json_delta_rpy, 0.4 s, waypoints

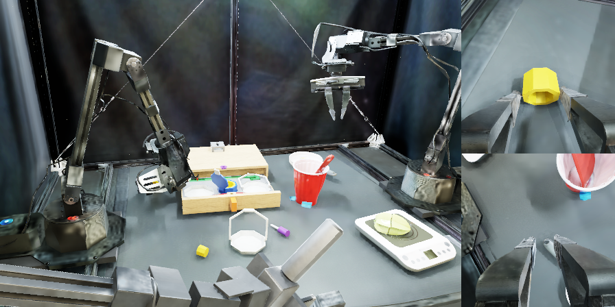R 153 -248 226, -51 13 -85, 45 88 -13, 15. L 227 289 21, 83 30 -47, 34 -94 0, 34. Camera -745 287 525, 90 -21 -39, -23 -97 1

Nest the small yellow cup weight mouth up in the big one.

{"right": {"position": {"x": -0.1, "y": 0.0, "z": 0.3}, "rotation": {"roll": 0.0, "pitch": 0.0, "yaw": 0.1}, "grip": 0.24}, "left": {"position": {"x": -0.9, "y": -1.8, "z": 30.6}, "rotation": {"roll": -0.3, "pitch": 0.9, "yaw": 0.0}, "grip": 0.34}}
